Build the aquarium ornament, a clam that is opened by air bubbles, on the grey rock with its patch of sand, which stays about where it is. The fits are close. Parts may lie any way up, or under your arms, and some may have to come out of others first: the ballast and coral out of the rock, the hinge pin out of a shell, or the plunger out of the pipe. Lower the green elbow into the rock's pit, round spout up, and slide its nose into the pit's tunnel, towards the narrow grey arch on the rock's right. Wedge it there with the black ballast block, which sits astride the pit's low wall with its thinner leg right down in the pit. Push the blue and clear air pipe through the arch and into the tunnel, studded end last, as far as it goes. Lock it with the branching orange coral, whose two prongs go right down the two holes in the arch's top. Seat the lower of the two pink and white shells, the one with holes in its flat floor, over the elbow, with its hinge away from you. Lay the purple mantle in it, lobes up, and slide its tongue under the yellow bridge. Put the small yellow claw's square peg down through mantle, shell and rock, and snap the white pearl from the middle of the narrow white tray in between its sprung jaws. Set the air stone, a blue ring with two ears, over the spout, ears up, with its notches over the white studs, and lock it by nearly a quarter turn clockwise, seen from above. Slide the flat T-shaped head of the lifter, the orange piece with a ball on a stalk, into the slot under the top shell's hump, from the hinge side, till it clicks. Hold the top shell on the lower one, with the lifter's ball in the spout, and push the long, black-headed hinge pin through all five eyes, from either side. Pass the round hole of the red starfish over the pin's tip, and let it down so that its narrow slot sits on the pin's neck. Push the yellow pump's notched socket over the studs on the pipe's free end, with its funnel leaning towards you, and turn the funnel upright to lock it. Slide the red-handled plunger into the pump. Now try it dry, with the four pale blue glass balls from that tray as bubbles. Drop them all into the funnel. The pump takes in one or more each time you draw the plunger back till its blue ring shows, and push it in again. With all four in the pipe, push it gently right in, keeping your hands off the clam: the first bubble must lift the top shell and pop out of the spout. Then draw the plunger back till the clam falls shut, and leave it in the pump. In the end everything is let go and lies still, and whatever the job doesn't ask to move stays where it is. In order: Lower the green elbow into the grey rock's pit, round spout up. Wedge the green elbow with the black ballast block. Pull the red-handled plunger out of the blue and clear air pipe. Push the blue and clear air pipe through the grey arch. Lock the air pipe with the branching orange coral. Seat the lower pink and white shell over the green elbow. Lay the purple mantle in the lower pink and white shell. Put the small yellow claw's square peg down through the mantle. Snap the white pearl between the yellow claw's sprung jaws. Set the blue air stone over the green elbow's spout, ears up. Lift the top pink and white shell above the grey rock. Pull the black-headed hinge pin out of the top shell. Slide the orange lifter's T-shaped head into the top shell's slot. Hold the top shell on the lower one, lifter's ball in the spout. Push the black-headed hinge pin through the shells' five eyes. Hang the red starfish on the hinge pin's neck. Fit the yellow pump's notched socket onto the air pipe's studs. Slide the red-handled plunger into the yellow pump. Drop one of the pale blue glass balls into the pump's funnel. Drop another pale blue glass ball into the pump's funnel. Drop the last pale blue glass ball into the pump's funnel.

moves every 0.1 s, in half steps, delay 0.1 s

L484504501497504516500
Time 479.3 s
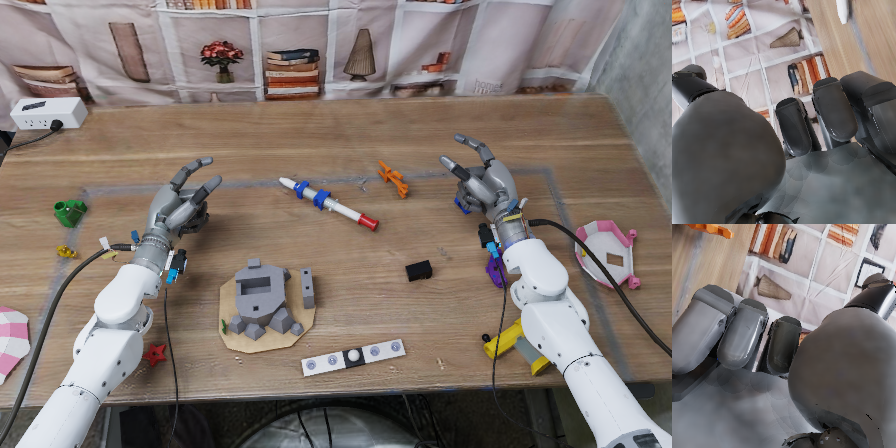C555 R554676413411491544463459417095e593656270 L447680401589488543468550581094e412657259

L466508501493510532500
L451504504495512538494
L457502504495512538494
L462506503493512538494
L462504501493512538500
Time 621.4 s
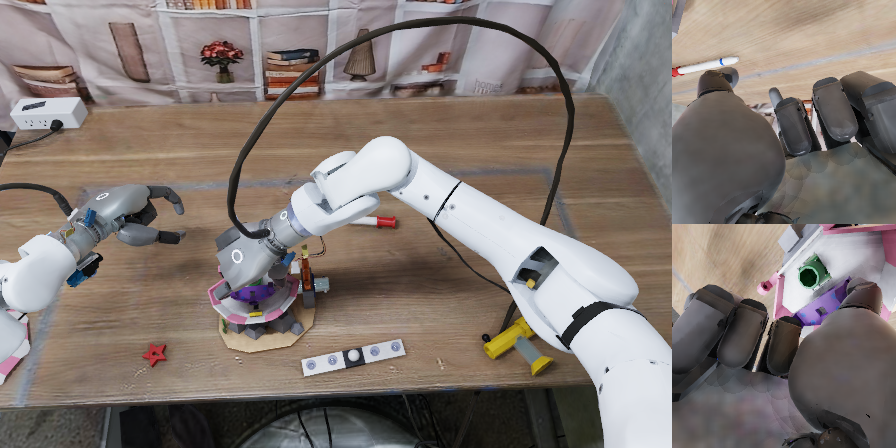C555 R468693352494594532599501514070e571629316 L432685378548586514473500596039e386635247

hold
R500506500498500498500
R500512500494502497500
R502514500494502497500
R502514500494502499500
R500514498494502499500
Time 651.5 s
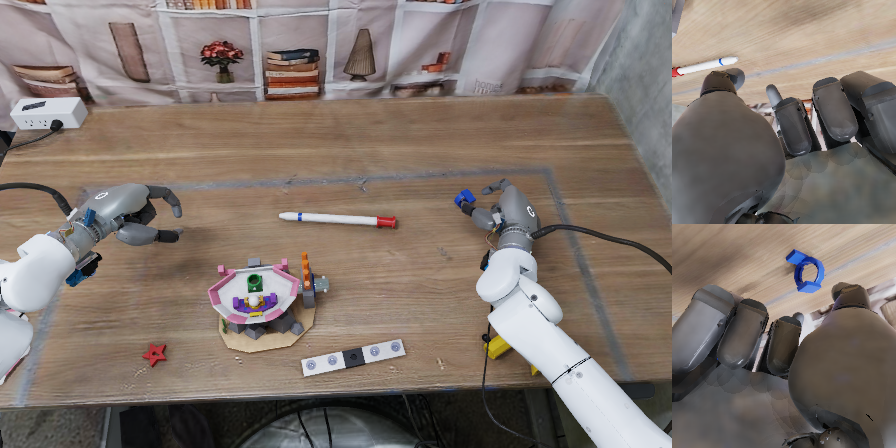C555 R571700405463572559416501446041e597655265 L432685379548587514473499596028e394645245

R515504507502512502500
R515504507502510502500
R514504505500508500500
R508502503
hold
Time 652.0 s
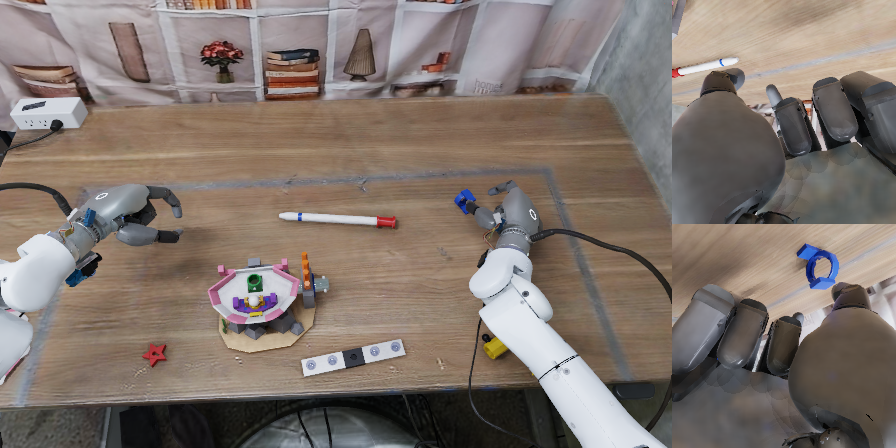C555 R574701406467571562412500453041e593657266 L432685378548587514473499596028e393645245

hold
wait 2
R497510510
R492518519
R489518517
R491514513
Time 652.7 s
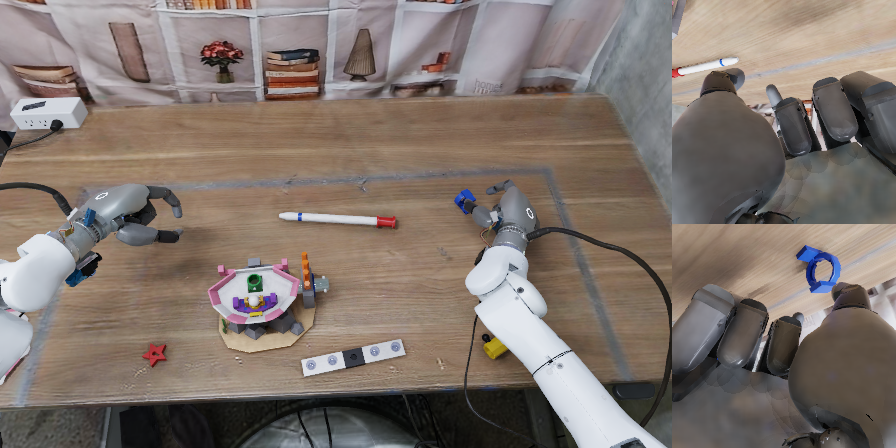C555 R574703408468571562411500454041e592657268 L432685378548587514473499596028e393645245

R493514513
R493512511
R495508508
R495506508
R493508509
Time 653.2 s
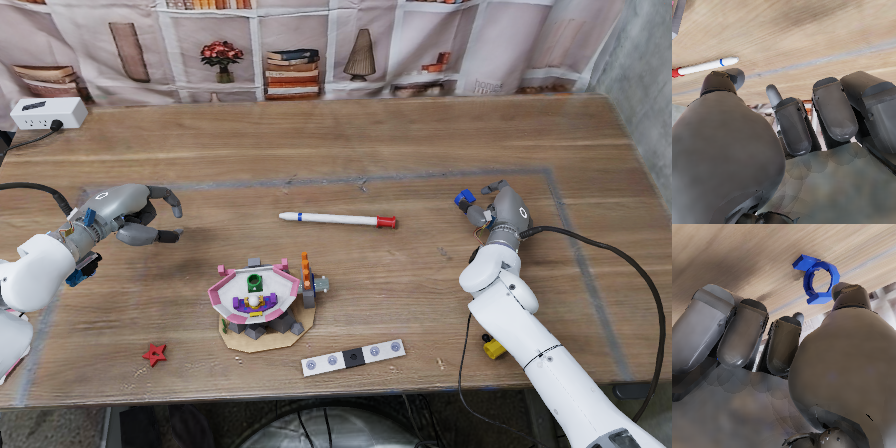C555 R572706411468571562411500454041e589658270 L432685378548587514473499596028e393645245

R491510511
R495508508
R498502504502500500467
R498498502502500500467
R498500500500500500491
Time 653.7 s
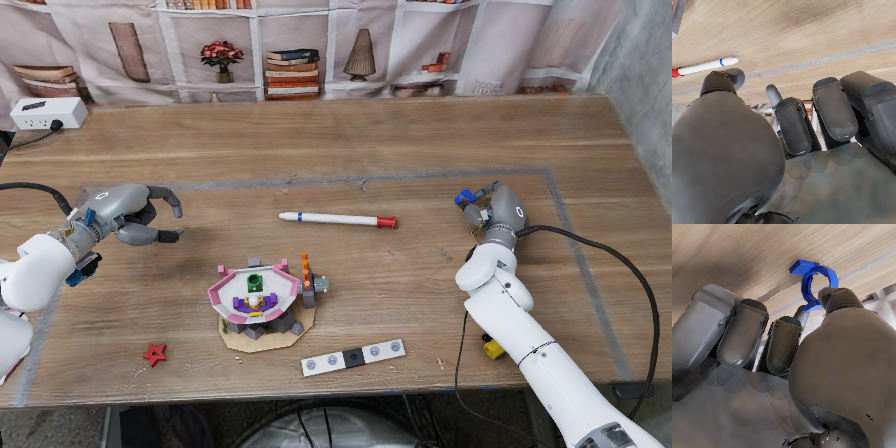C555 R572708413468571563411501454015e588658272 L432685378548587514473499596028e393645245

hold
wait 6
R498482498500496498500
R498464496499494494500
R501462490497488484500
R497472486498482476500
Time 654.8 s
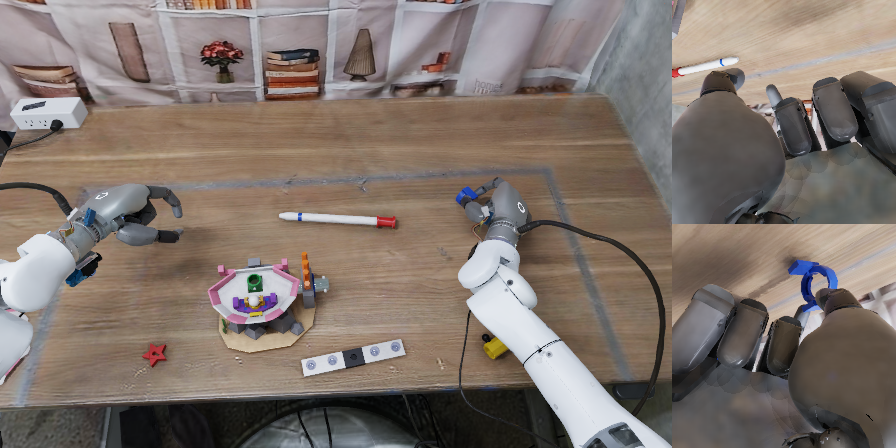C555 R571703412469573560414505450013e592656272 L432685378548587514473499596028e393645245

R496486482496478472500
R492496477494476471500
R494496477493476469500
R494496479493476469500
R492494481495476469500
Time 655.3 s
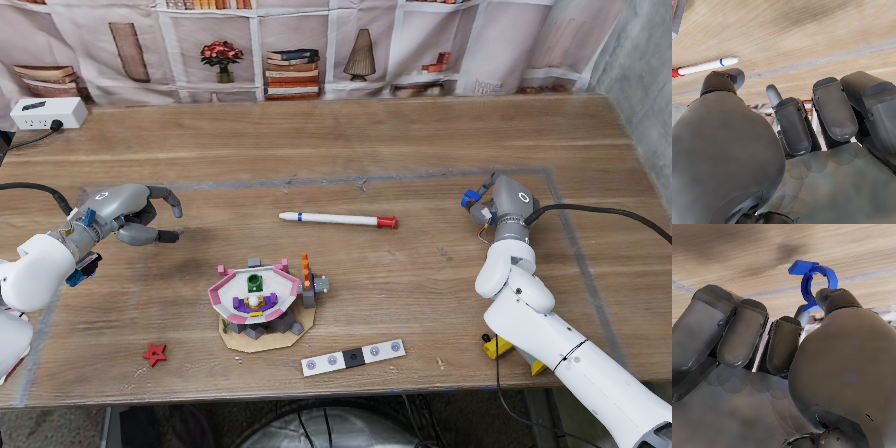C555 R571700407478582552427522435013e602649271 L432685378548587514473499596028e393645245

R492496479495476469500
R492500479495476469500
R494500479495476469500
R494500479495476469500
R492500479495476469500
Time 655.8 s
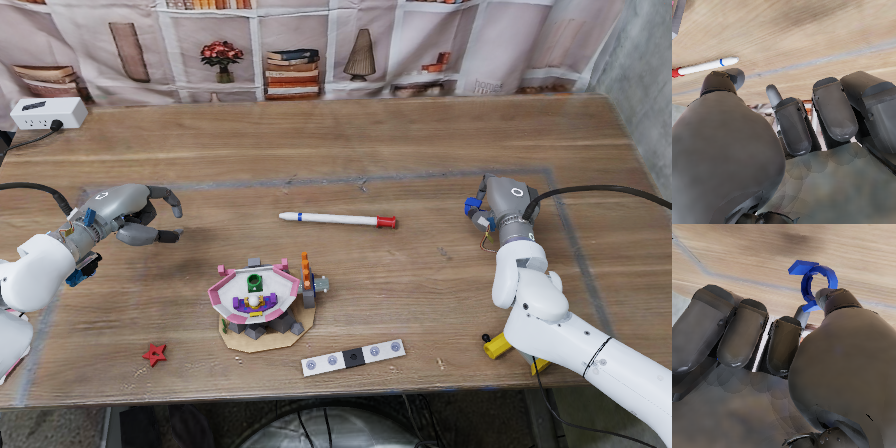C555 R571700403492589545451536421013e611639273 L432685378548587514473499596028e393645245

R490502479492476471500
R492504479492476471500
R494502479495474469500
R494504479495474469500
R494506479493476469500
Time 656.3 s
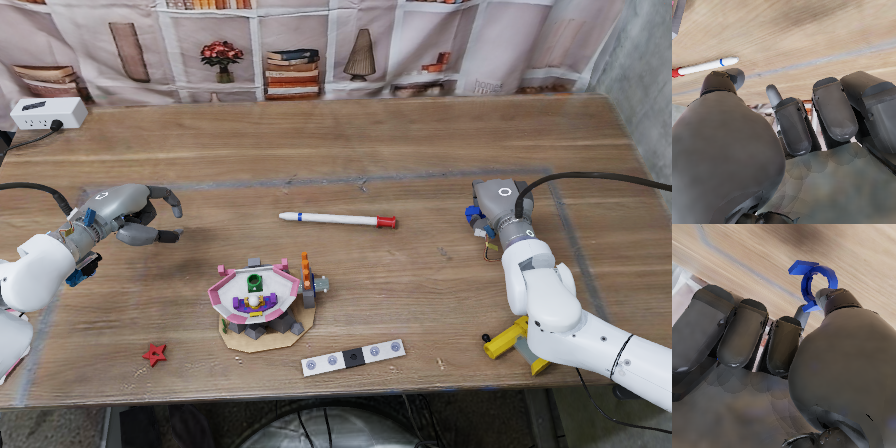C555 R570700397510591540483541410013e618629275 L432685378548587514473499596028e393645245

R494506479492478471500
R496506480494476471500
R496508480495476469500
R498508480493476469500
R496508480492476471500
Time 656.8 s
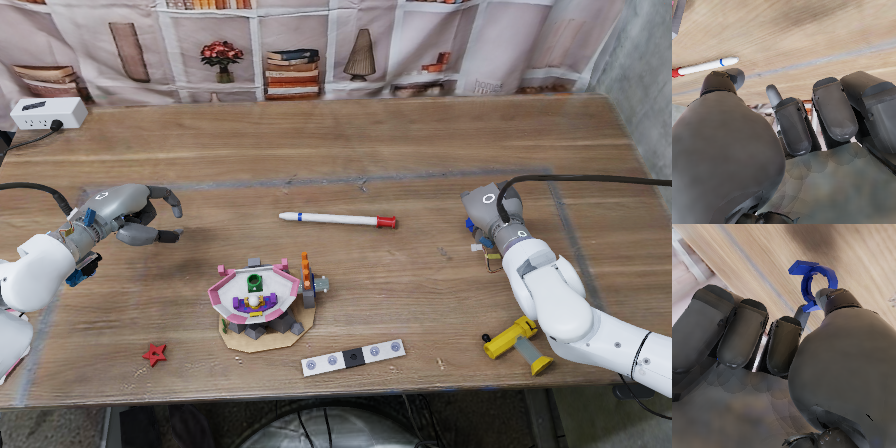C555 R569701393525589539510537408013e620624275 L432685378548587514473499596028e393645245

R500506482495478469500
R498510480495478469500
R496512478494476471500
R498512480493476469500
R498510482492478471500e502498496
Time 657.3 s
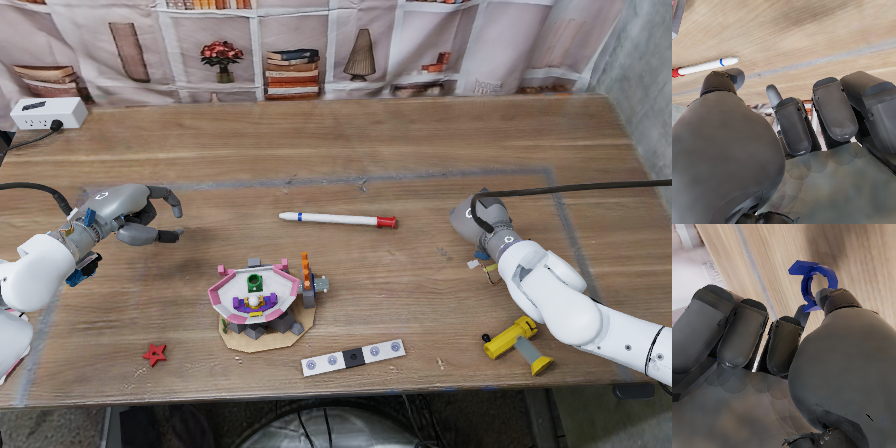C555 R568704387542580542541524412013e622620276 L432685378548587514473499596028e393645245

R497508486496482476500e500502496
R499506490498486482500
R497508490495488484500
R499508490497488484500
R499508490497486484500
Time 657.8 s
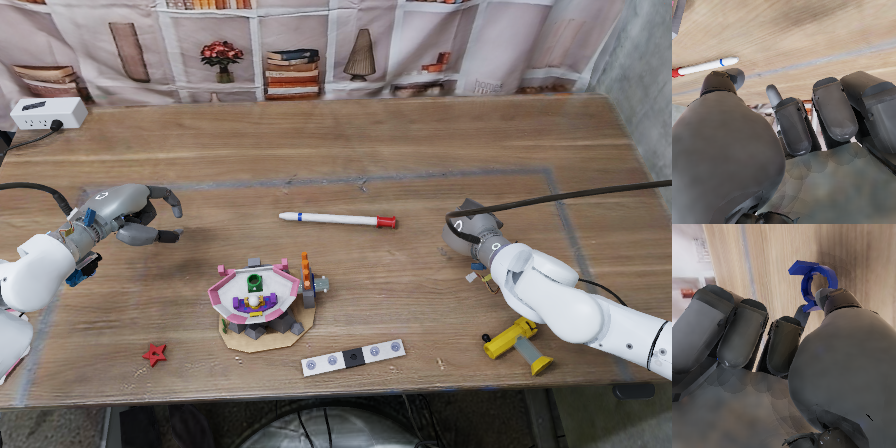C555 R568706384550574545555514417013e622619276 L432685378548587514473499596028e393645245

R497510488495488486500
R501504494499494494500
hold
hold
hold
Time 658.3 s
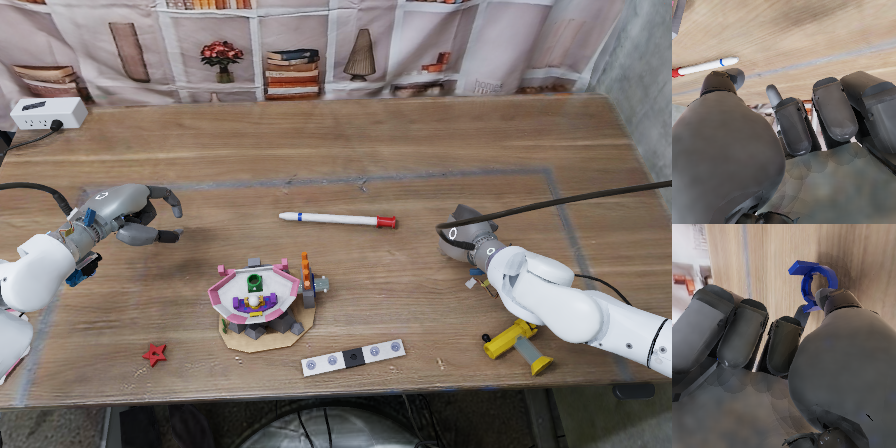C555 R567707383552571547560509421013e622619276 L432685378548587514473499596028e393645245

hold
R502510500
R500518500
R502522498
R502520498
R502512500
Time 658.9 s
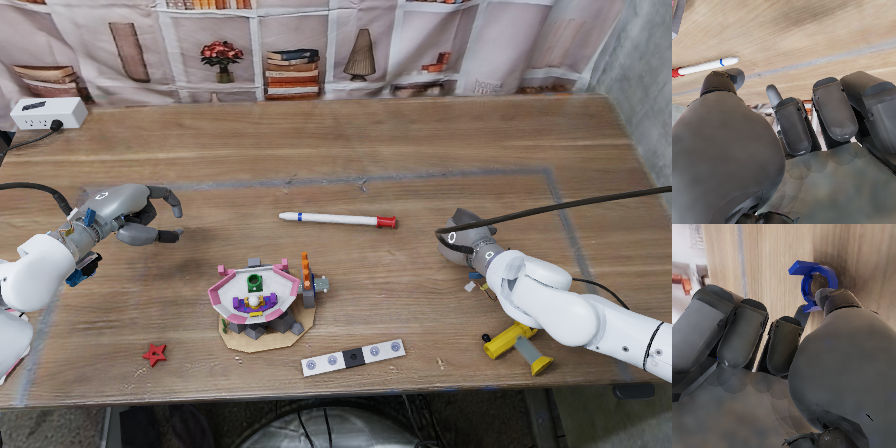C555 R568710383552571548561508421013e622620276 L432685378548587514473499596028e393645245

R500512500
R500514500
R500516498
R502510500
R502504500
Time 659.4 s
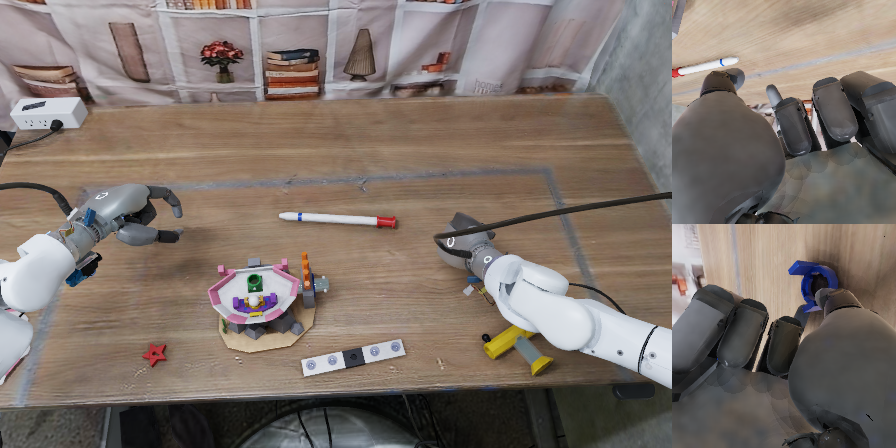C555 R568713382552571548561508421013e621622276 L432685378548587514473499596028e393645245

hold
hold
R500502500500500500522
R500502500500500500522
R500502500500500500513
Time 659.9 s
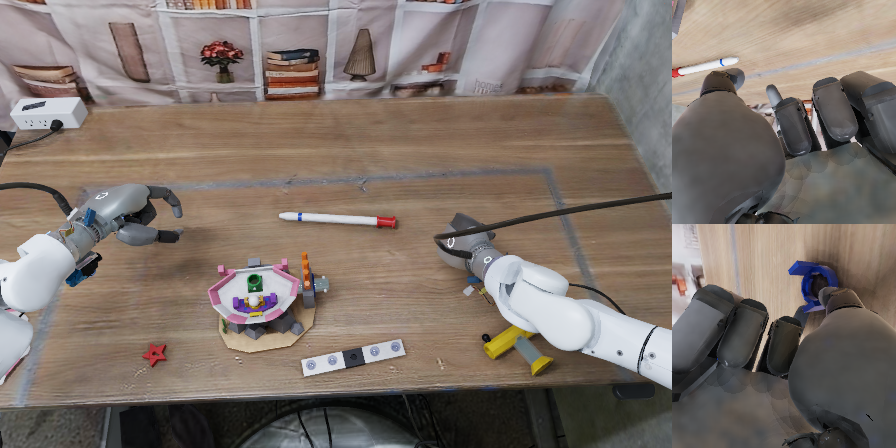C555 R568713382552571548561508421023e621622276 L432685378548587514473499596028e393645245

hold
hold
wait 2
R493490493
R485480487
R481472486498498502500
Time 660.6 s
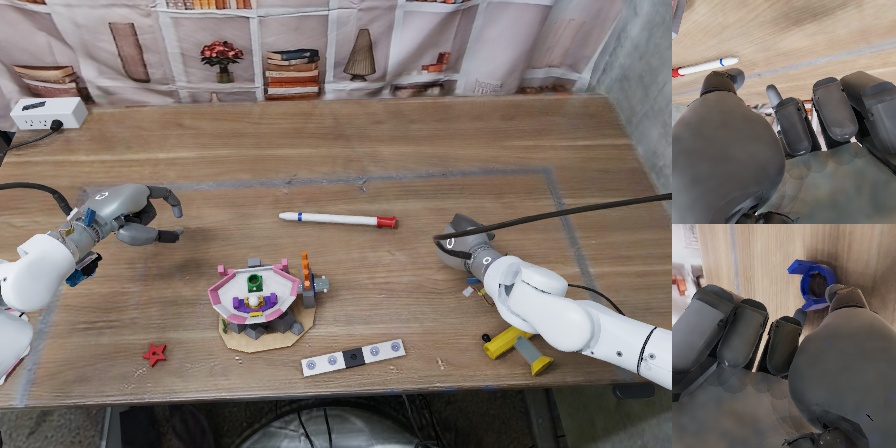C555 R567713382552571547561508421030e621621276 L432685378548587514473499596028e393645245

R483468489496498506500
R496468500489500511500
R507468511483500517500
R520468526480500520505
R531472533480502522505
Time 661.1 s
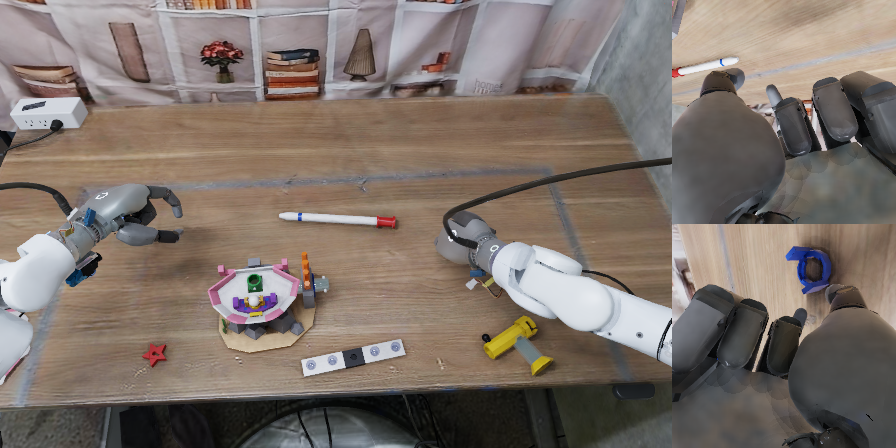C555 R565708379544581538561505421031e623616276 L432685378548587514473499596028e393645245

R526480526491502511500
R526482524491502509500e498502504
R515490515485500515500e495506510
R524484524487502515500
R518486520493502507500
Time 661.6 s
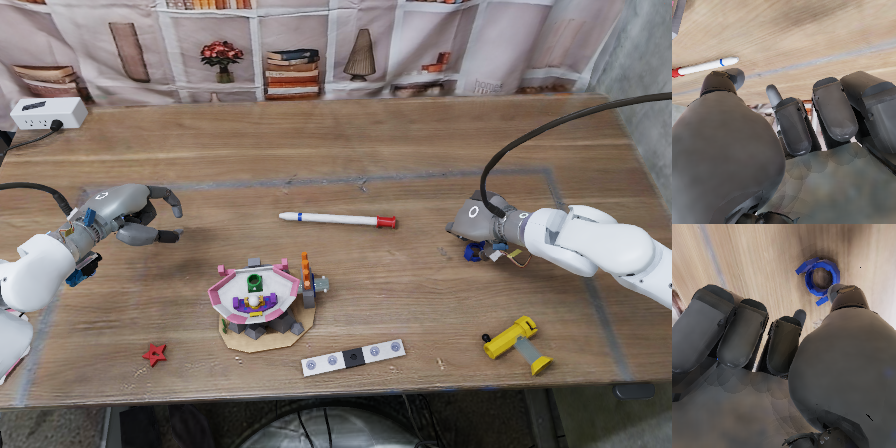C555 R569705383532591526560502420034e623614279 L432685378548587514473499596028e393645245

R513488515493502507500
R509492511491500511500
R515490515491502511500
R517488515491502509500
R513490513491500509500e489516515
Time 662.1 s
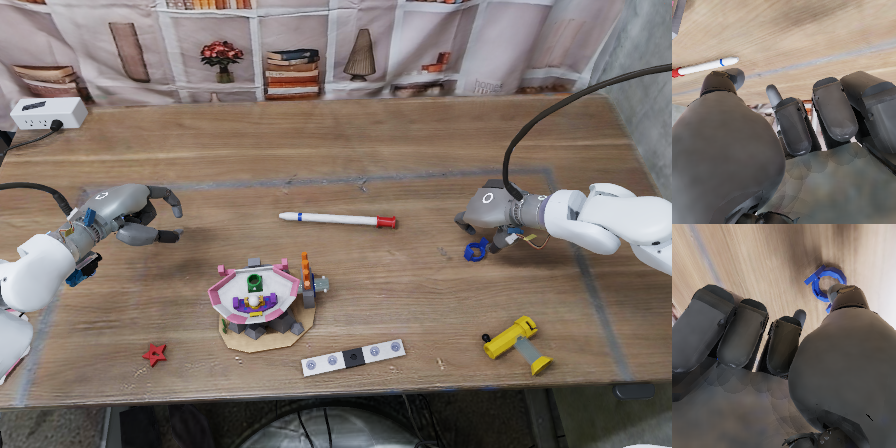C555 R572704385524596518559501419034e622614282 L432685378548587514473499596028e393645245

R509492511496500506500e491514507
R507494507
R504496502
hold
hold
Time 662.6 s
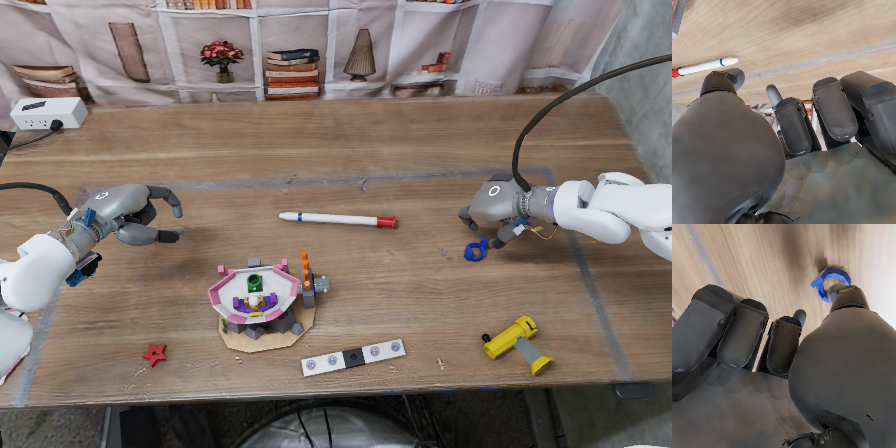C555 R573703387520597515559500419034e620616284 L432685378548587514473499596028e393645245

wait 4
R504516502
R505530506
R506532504
R504528502498502498500
R506522504
R502520504
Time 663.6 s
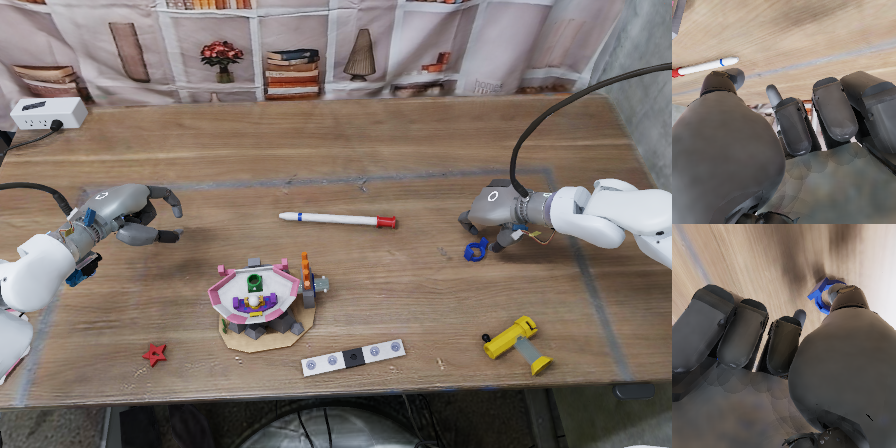C555 R574708387521597515559499419034e618618285 L432685378548587514473499596028e393645245

R504514504
R502512504
R504514504
R504516502
R502512502
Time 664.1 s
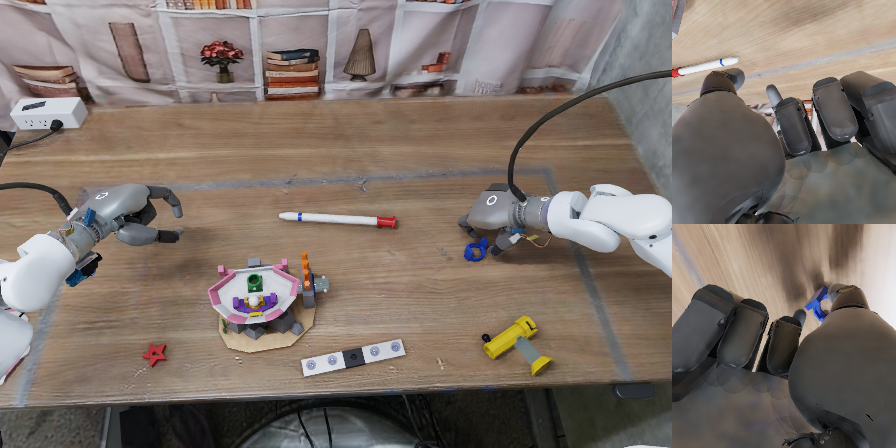C555 R575712388522597515558499419034e617620286 L432685378548587514473499596028e393645245

R500506502500500500472e494514499
R500502502500500502472e494512499
R500500502500500502491
hold
hold
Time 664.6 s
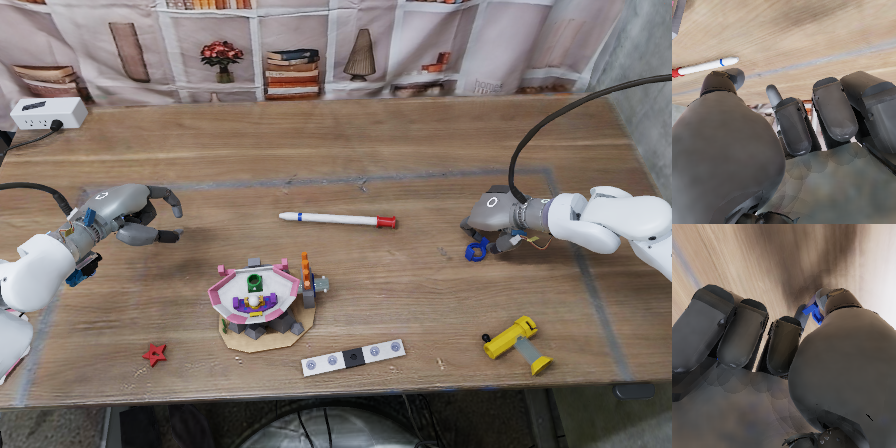C555 R576713388521597514559499419013e616622286 L432685378548587514473499596028e393645245

hold
hold
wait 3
R496472498
R490444497500498500490
R470418495502492500490
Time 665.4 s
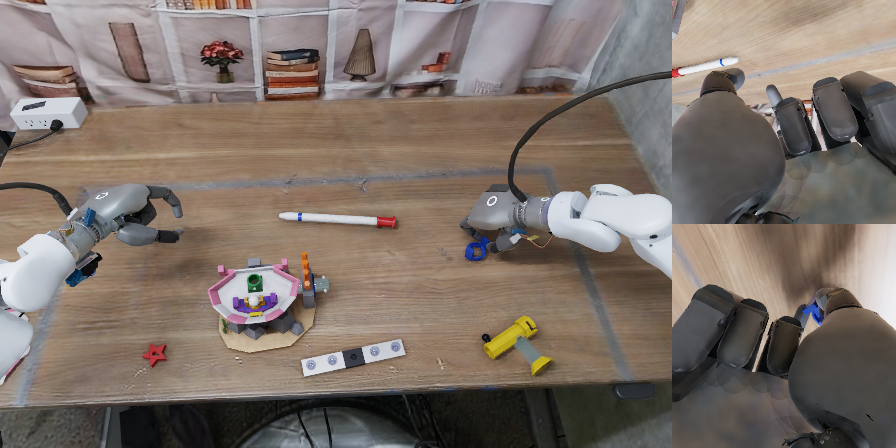C555 R575709388521597514559499419013e617620286 L432685378548587514473499596028e393645245

R452408494502488500490
R435404490502484502490
R427406488502482502490
R419412485502480500490
R415416485502480500490e491502517
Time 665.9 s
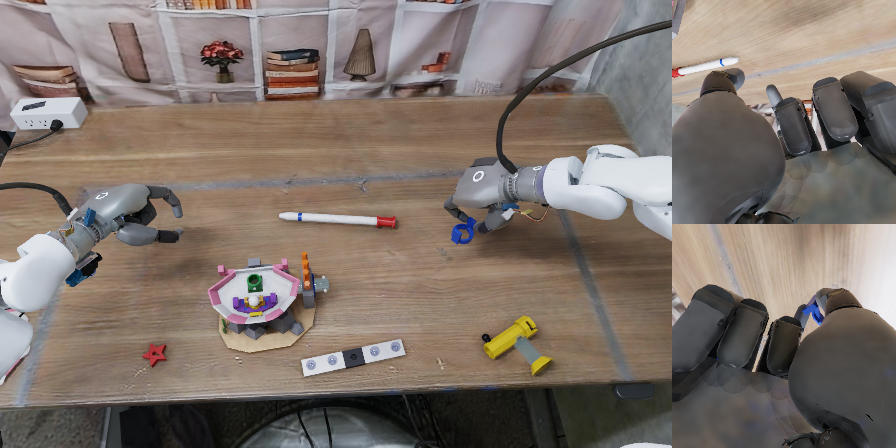C555 R560688384519597516568499427013e619615287 L432685378548587514473499596028e393645245

R409422484502478502490e484510525
R405424484502478504490
R419440485502482502490
R427452488502482500490
R433466484502484500490
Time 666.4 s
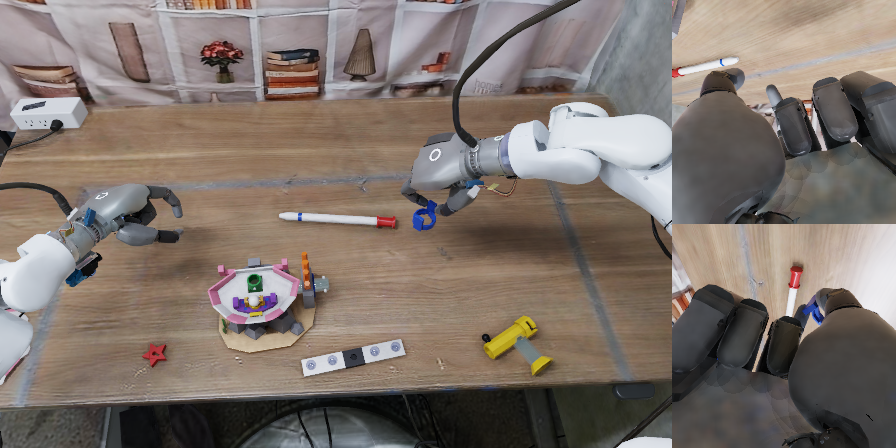C555 R541673380515597519579500439013e615616292 L432685378548587514473499596028e393645245

R457478490502490502490
R457482488500490500490
R443482485498486500490
R425476482500482502490
R459486490500490500490
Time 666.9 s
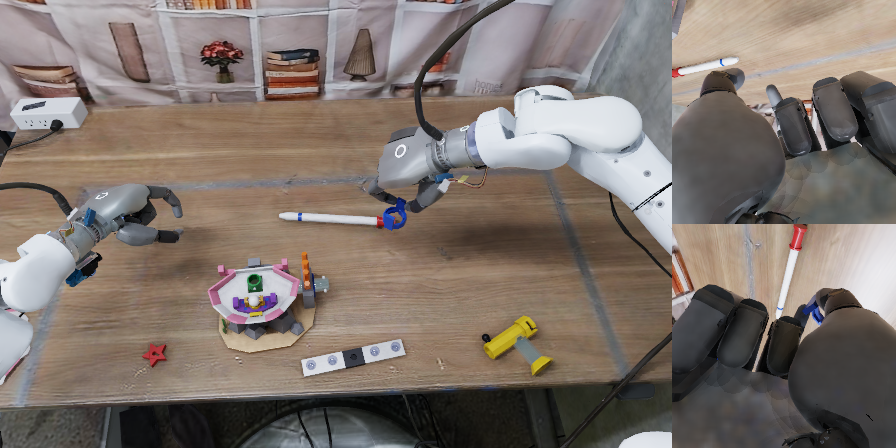C555 R525667377512597521586500449013e610617299 L432685378548587514473499596028e393645245

R457492488500490500490
R441496485500486500490
R423494479500480500490
R457498490500488500490
R459502490500490500490
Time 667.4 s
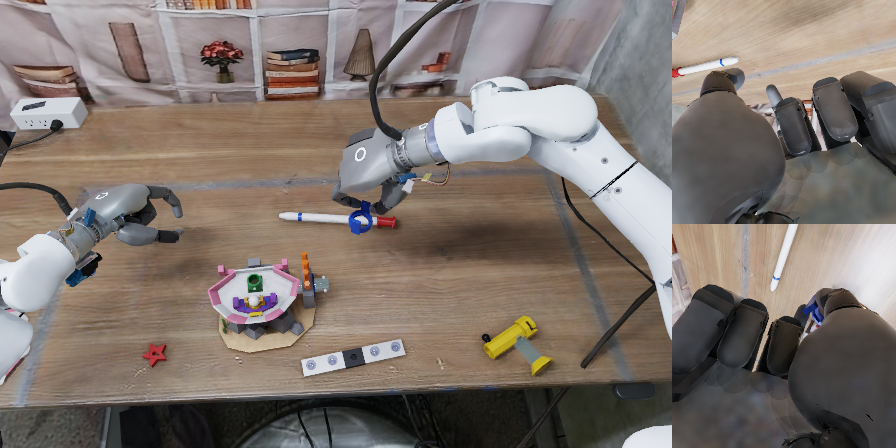C555 R512665373509597523592501460013e602619306 L432685378548587514473499596028e393645245

R447510489500488500490
R425510480500482502490
R459508488500490500490
R461512489498490500490
R447520487500486500490
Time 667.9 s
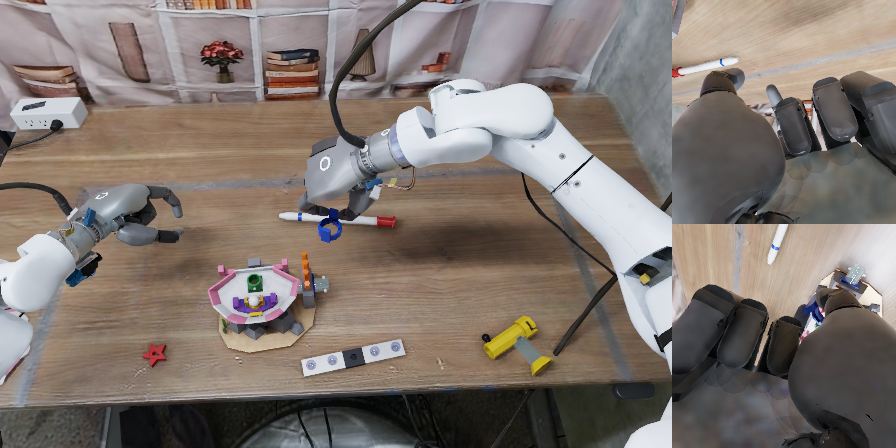C555 R500667371507597524595501468013e595620310 L432685378548587514473499596028e393645245

R429526480500482500490
R459518488498490500490
R463520491498492500490
R453530490500490500490
R435538480498484500490
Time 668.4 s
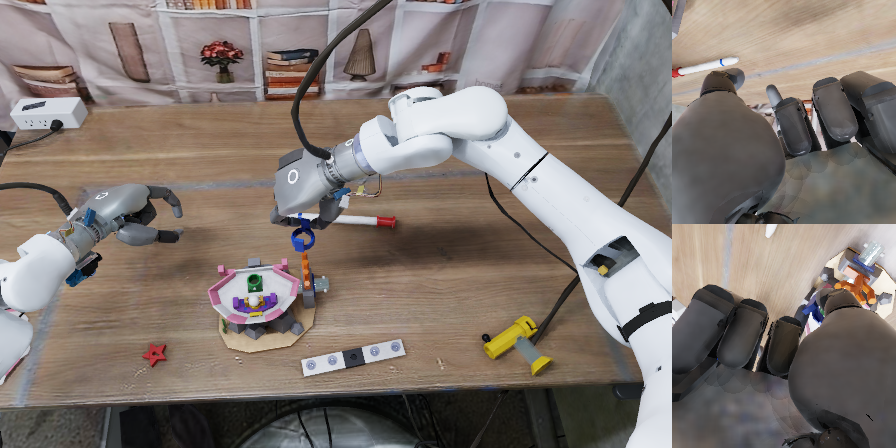C555 R486673368503597525598502480013e585622315 L432685378548587514473499596028e393645245

R463526487498490500490
R467528491500492500490
R458540492500490500490
R447546481498488500490
R469532489498492500490
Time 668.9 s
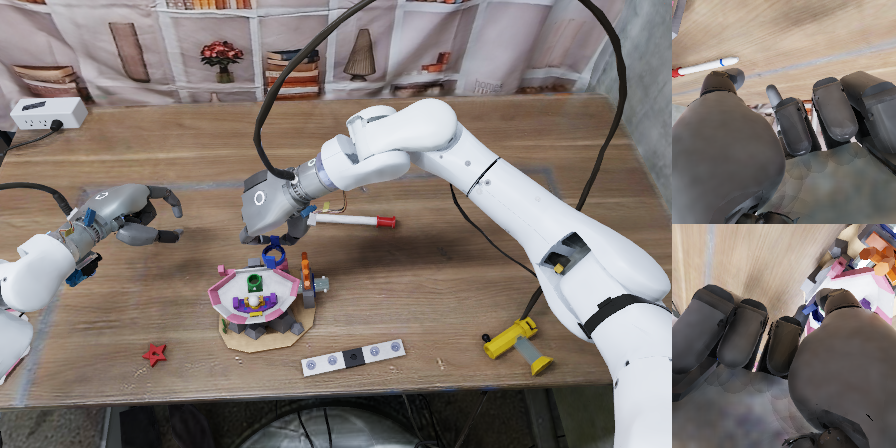C555 R475681365501597525599502489013e576624317 L432685378548587514473499596028e393645245

R480528494498494500490
R482528496
R481528492500496500490
R485526493
R489522493498496500490
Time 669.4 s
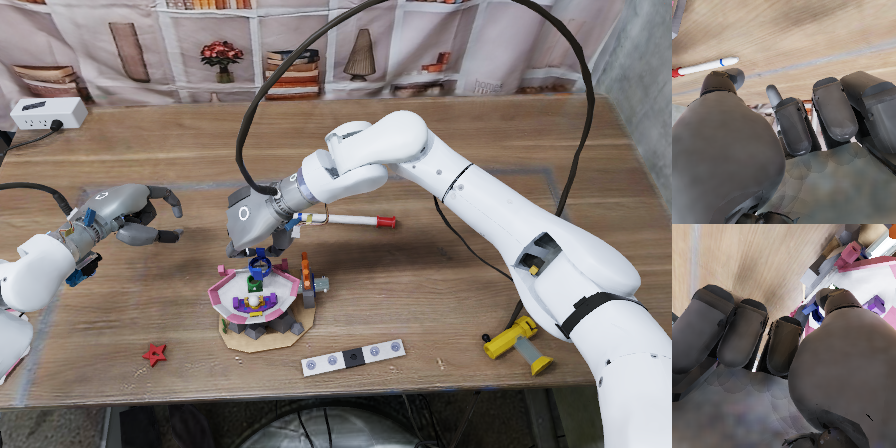C555 R469688364499597525600502494013e570626318 L432685378548587514473499596028e393645245

R490518495
R492514497
R492512499
R490512497500498500490
R490512495
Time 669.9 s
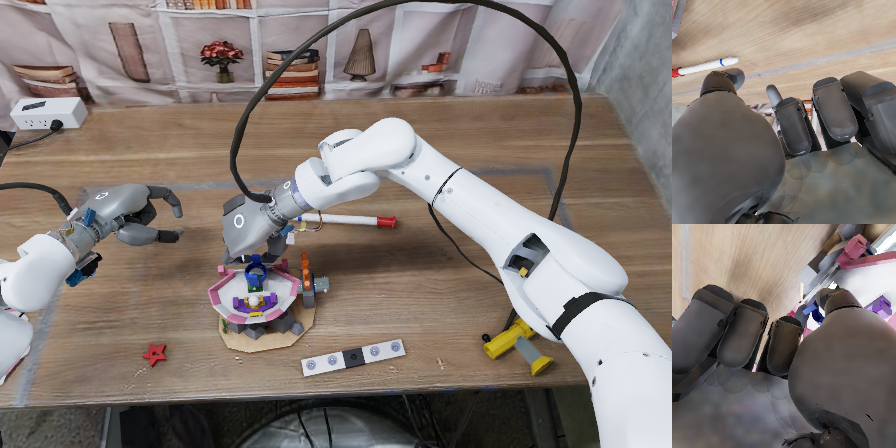C555 R467692363499597524600502495013e567626318 L432685378548587514473499596028e393645245

R496508498
hold
hold
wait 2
R498508500504498498490
R496516498506498497490
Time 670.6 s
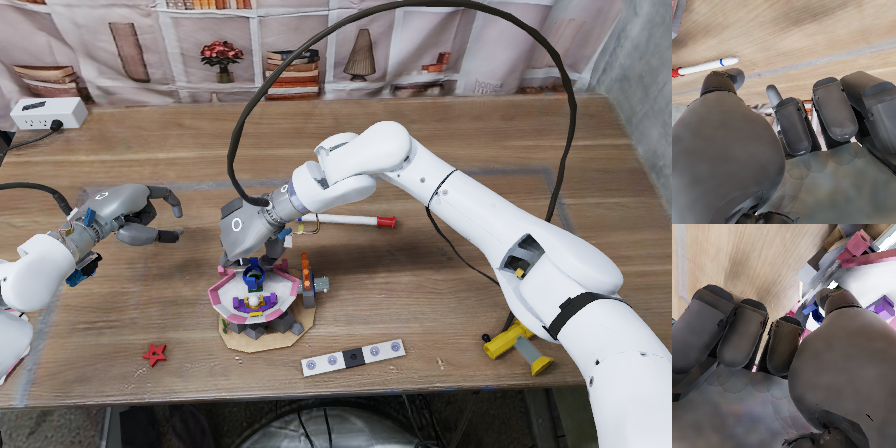C555 R466693363499597525600502496013e566626318 L432685378548587514473499596028e393645245

R495514494504496496490
R497514494
R500510498
R504506500500504500490
R502504498500510500490
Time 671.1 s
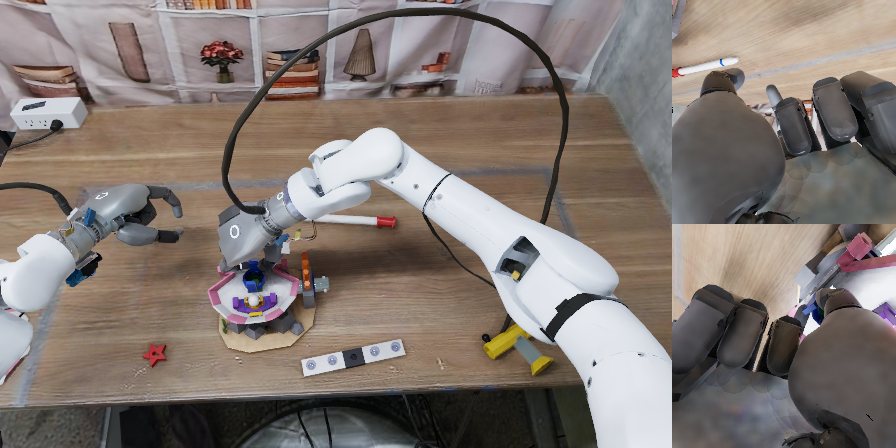C555 R466696363501596527600500497013e565627318 L432685378548587514473499596028e393645245

R504504498500514500490
R502504498500510500490
hold
R500504500500498502490
R500506500500496502490
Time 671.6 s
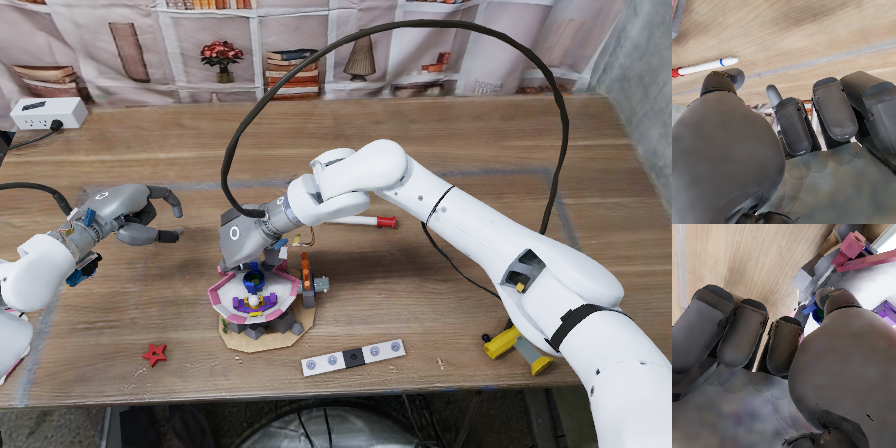C555 R466697363502596528600500491013e567630316 L432685378548587514473499596028e393645245

R502510500500494500490
R500512500
R500508500
R502504500
hold
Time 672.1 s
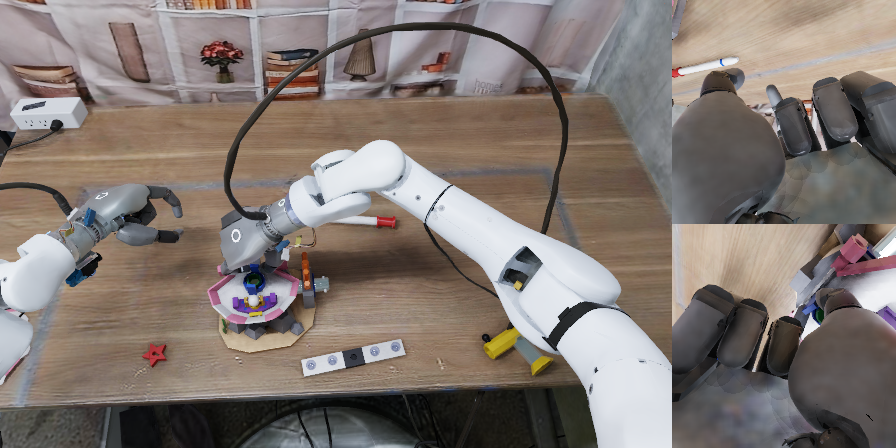C555 R466699363501596528600501494013e567631315 L432685378548587514473499596028e393645245

hold
R504502498500514500490
R506502499500530500490
R506502497500538502490
R506500497500538502490
R506500495500538502490
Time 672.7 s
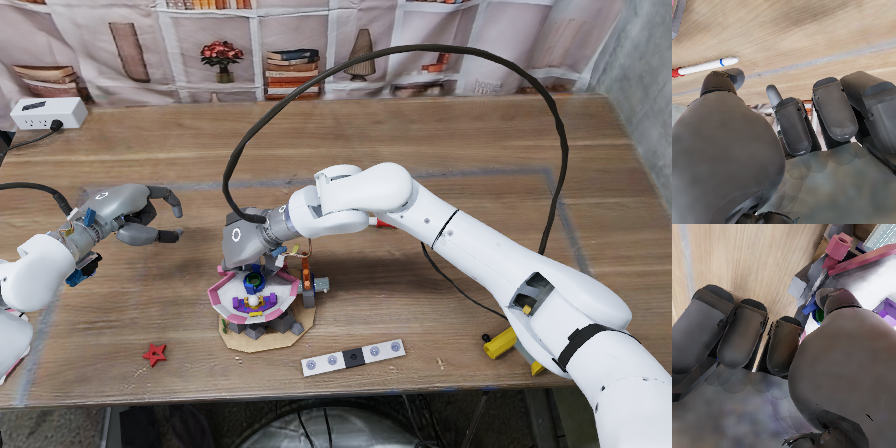C555 R467699363507596527596501474013e571636310 L432685378548587514473499596028e393645245

R506500495500538502490
R509500493500538502490
R507500493500536502490
R507500491500536502490
R507500491500538500490
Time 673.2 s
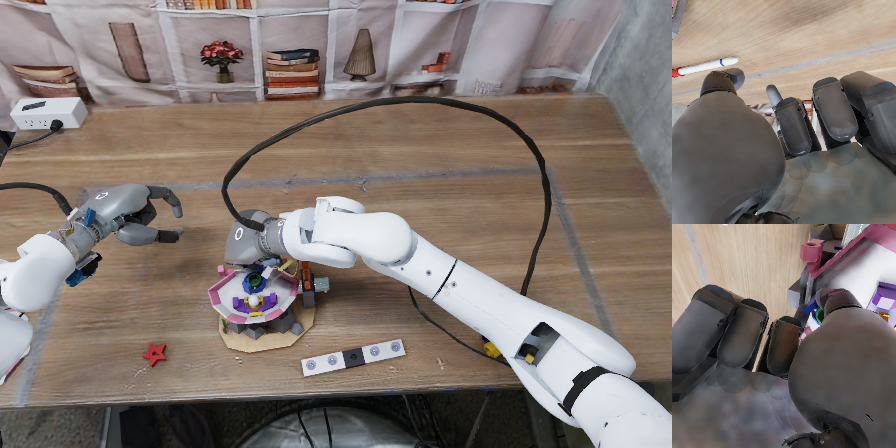C555 R468699362514596524582502443013e573647300 L432685378548587514473499596028e393645245

R507502491498538500490
R505502488498538502490
R505502488498538502490
R505502488498536502490
R503504486498536500490
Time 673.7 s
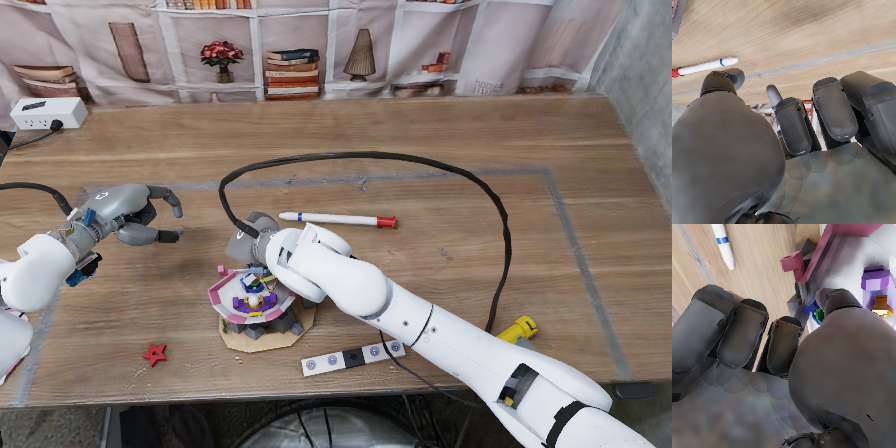C555 R469698361521596517556502417013e567655290 L432685378548587514473499596028e393645245

R503504486500538500490
R501504486498538502490
R501504486498536502490
R499504490498520500490
R497504492498506500490
